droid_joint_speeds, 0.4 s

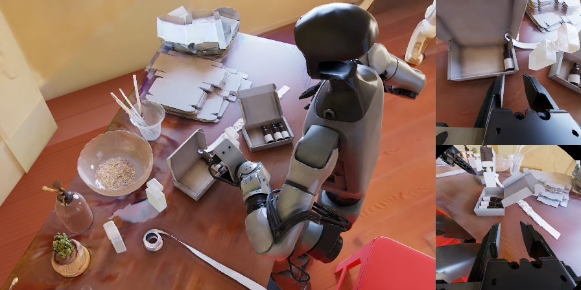R joints 28 -31 -11 11 26 -37 63, 117 -219 54, 66 65 -38, 70 -71 -1, 33. L joints -11 64 -36 -40 -75 24 36, 215 94 50, 61 -36 -71, -34 -92 17, 31. Camera -60 646 1005, 28 -51 -81, -88 -48 0

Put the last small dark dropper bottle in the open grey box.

[0.00, 0.00, 0.00, 0.00, 0.00, 0.00, 0.00, 0.60, -0.09, -0.18, 0.01, 0.16, -0.07, -0.03, 0.14, 0.61]
